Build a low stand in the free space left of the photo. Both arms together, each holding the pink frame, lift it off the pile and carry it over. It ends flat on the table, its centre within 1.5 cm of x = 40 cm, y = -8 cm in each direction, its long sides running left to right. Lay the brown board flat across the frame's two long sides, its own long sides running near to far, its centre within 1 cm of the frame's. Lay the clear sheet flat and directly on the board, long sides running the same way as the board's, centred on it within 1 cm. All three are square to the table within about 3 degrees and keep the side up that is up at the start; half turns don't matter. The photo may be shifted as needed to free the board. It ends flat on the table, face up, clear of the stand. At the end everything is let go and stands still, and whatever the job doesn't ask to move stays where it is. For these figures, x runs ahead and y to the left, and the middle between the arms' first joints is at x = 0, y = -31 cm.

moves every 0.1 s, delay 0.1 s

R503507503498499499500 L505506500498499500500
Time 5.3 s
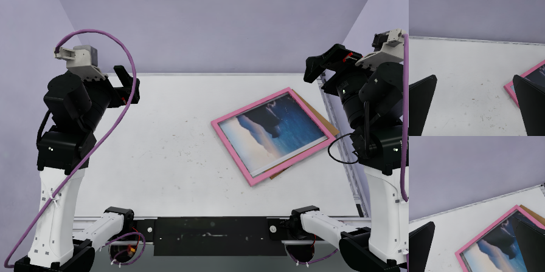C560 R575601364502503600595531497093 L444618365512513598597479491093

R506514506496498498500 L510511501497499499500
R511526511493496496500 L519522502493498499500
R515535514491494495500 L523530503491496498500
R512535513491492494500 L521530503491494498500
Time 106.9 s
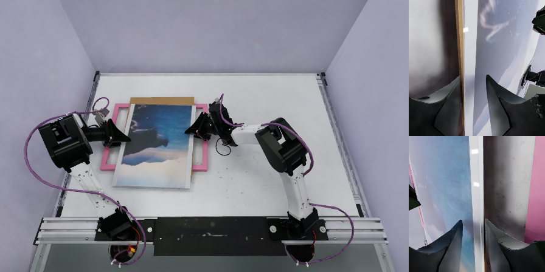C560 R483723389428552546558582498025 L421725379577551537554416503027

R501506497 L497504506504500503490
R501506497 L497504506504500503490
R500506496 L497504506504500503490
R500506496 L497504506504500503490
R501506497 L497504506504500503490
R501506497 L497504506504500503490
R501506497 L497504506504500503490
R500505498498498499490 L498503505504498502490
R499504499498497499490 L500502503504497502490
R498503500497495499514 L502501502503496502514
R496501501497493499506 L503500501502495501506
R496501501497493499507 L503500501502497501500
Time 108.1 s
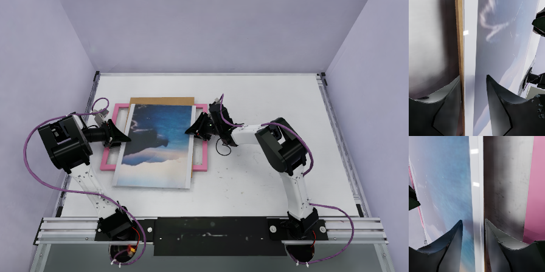C560 R483724388427553544559581498034 L421725379575553540557418502034

R497501503499495499500 L502499501501497498500
R497498505500497501500 L499496501500498498500
R498497507 L495494500
R498497507 L489490500500498501500
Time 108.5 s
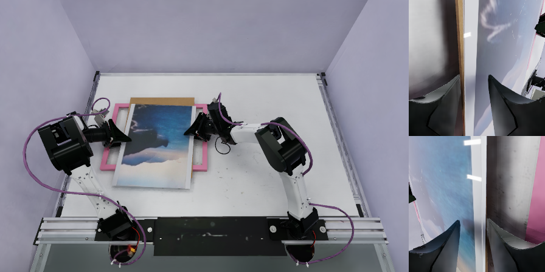C560 R483724387427556540560580499032 L421726379574554541558418502032

R499496508 L482487500500498502500
R502495508 L480482500500498504500
R505493509501499500500 L480478499501498504500
R509492509 L487473498501498502500
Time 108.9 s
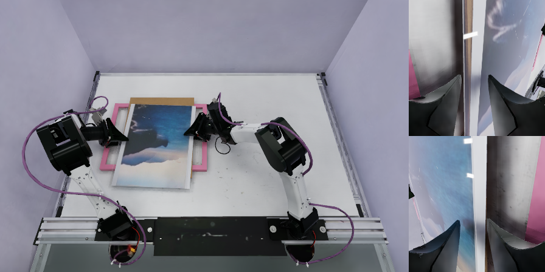C560 R483724387426555539560580499032 L416725380570559540564423503032

R512490510501500499500 L494468498502499501500
R515488510502500498500 L501468499503499500500
R518486510502501497500 L506469500505498497500
R519484510502501497500 L511474501506498493507
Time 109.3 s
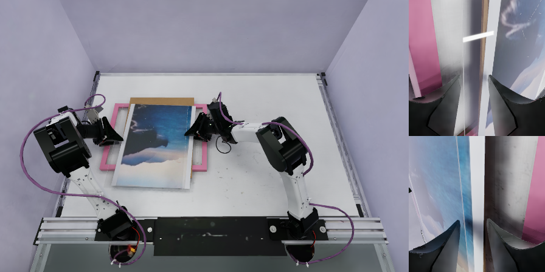C560 R484724386426556537560580499032 L411725380562568540573432502032

R518482510503501497500 L516477502507498489507
R513479510503501497500 L519481502506498487505
R509476509503501496500 L519486502506498487500
R506472509504501496500 L520491502505499486496
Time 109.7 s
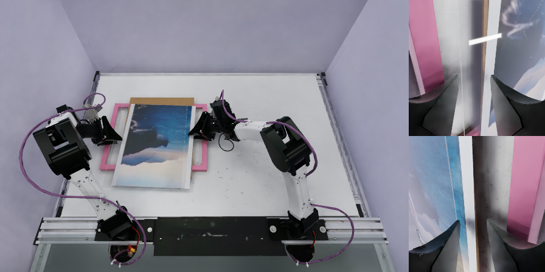C560 R488724386429560536564577498032 L410724380559569542576435500037

R503469511505502496500 L522496502504499486500
R501468508507504498500 L522500501503499486494
R499468505509505499500 L523502500502499486500
R498471498510507501505 L521505498500500488500
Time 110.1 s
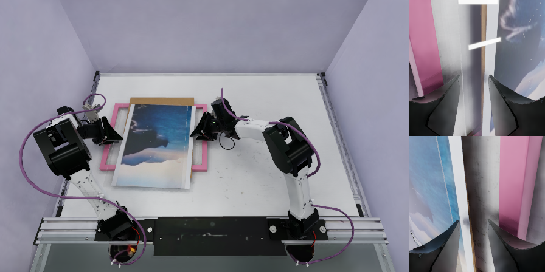C560 R490723385433566535569572496032 L411724381560566545575434498033

R498477492510508502505 L519508496499500490500
R497482490509508504500 L516509495498500492500
R494482496509508505500 L516510494497501492500
R495482502509508506500 L515511493496501493500
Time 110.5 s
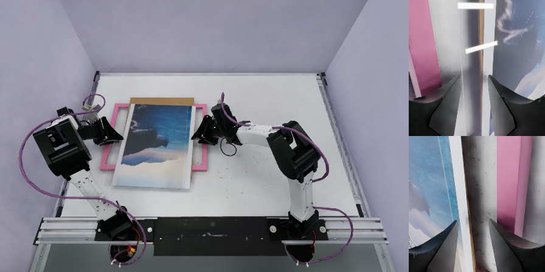C560 R492722380437567540571570496036 L411724382561564547573432498031

R496482504508508505500 L515512493496501493500
R497483503507507505500 L515512493496501493500
R497484503506507504500 L515513493496501493500
R497485503506506504500 L515511493496501493500
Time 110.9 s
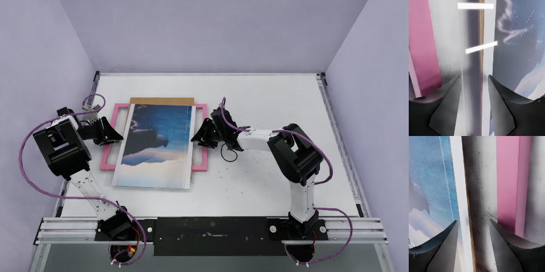C560 R492722378438564545570571495036 L411724382561564548573432498031

R498486503506506504500 L516509494497501492500
R498485504505505504500 L516508494497501492500
R498485505504504504500 L517507494497501491500
R498486507504504504500 L517507494497501491500
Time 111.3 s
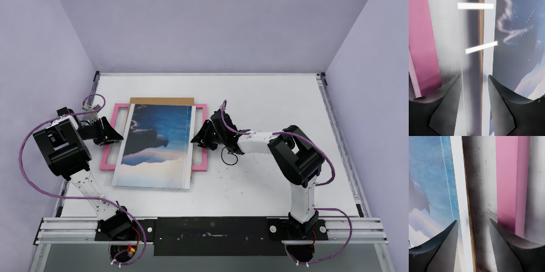C560 R492722377439563548570571495036 L411724382561564548573432498031

R497486507504503504500 L517507494497501491500
R497486507504503504500 L517507494497501491500
R498486507504503503500 L517507494497501491500
R498486507504503503500 L517507494497501491500
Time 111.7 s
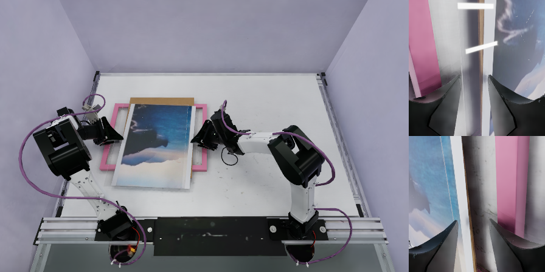C560 R492722377439563548570571495036 L411724382561564548573432498031

R497486507504503503500 L517507494497501491500
R497486507504503503500 L517507494497501491500
R498486507504503503500 L517507494497501491500
R498486507504503503500 L517507494497501491500
R498486507504503503500 L517507494497501491500
R498486507504503503500 L517507494497501491500
R497486507504503503500 L517507494497501491500
R498486506503503503500 L517507494497501491500
R497486506503502503500 L517507494497501491500
R496487505503502504500 L517507494497501491500
R496487504503501504500 L517507494497501491500
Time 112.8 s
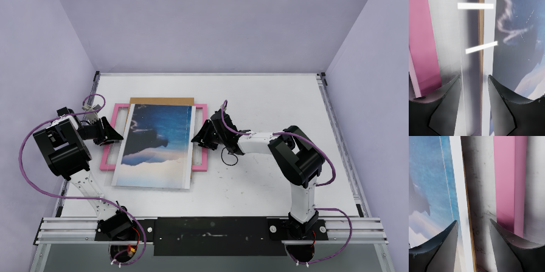C560 R492722377440563550570571494036 L411724382561564548573432498031

R496487504503501504500 L517507494497501491500
R496487504503501504500 L517507494497501491500
R496487504503501503500 L517507494497501491500
R495487504503500503500 L517507494497501491500
R496487504503500503500 L517507494497501491500
R496487504503500504500 L517507494497501491500
R495487504503500504500 L517507494497501491500
R495487504502500503500 L517507494497501491500
R495487504502500503500 L517507494497501491500
R495487504503500504500 L515506494497501492500
R495487504503500503500 L513504495497501492500
R495487504503500503500 L509502495497500492500
R496488504502500503500 L504499496498500493500
R496487504502500504500 L502497497498500493500
R495487504502500503500 L499494497498500493500
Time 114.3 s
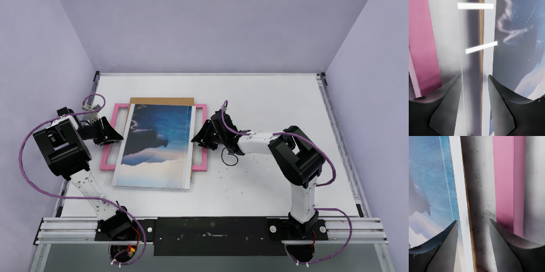C560 R492722377440563550570571494036 L411724382561564547573432498031

R495487504503500503500 L496494497498500492492
R495487504503500504500 L494493497499499491493
R495487504502500503500 L494494495499499490489
R496487504502500503500 L498494494499499490492
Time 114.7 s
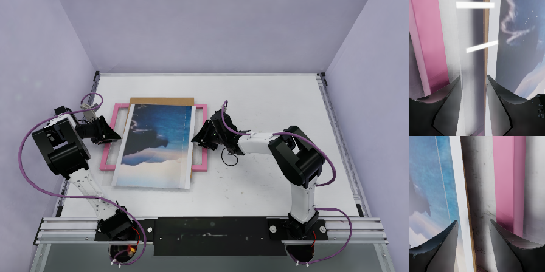C560 R492722377440563550570571494036 L409724382561564547573432498027

R496488504502500503500 L499496494499500491485
R496488504502500503500 L500497494499500493486
R496488504502500503500 L500498494500500494482
R496488504502500503500 L501499494500500495482
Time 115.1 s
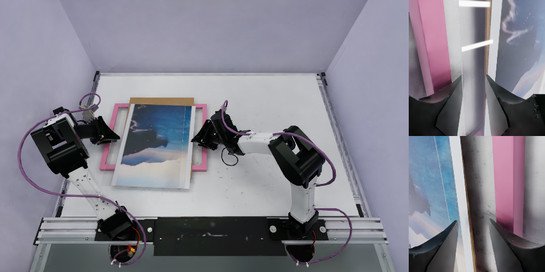C560 R492722377440563550570571494036 L408724382562563546571430500025

R496488504502500503500 L502497495500500495476
R496488504502500503500 L503495495500500494476
R496488504502500503500 L504490495501500493476
R495490503502500503500 L505486496501500493490
